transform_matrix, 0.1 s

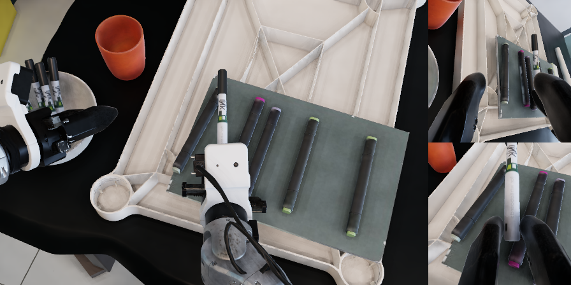R 326 98 99, 72 50 -49, 55 -83 -3, 13. L 269 249 162, 86 -24 -45, 14 -74 66, 41. Camera 92 -40 733, 36 23 -90, 54 -84 0
right matrix: 0.418 0.554 0.720 0.326 0.251 -0.832 0.495 0.098 0.873 -0.027 -0.487 0.099; gripper: 0.013
left matrix: 0.488 0.138 0.862 0.269 0.629 -0.740 -0.238 0.249 0.605 0.658 -0.448 0.162; gripper: 0.041

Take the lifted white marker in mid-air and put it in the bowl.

right matrix: 0.232 0.706 0.669 0.313 0.195 -0.708 0.679 0.095 0.953 -0.027 -0.302 0.125; gripper: 0.000
left matrix: 0.501 -0.100 0.859 0.279 0.633 -0.635 -0.443 0.189 0.590 0.766 -0.255 0.164; gripper: 0.042
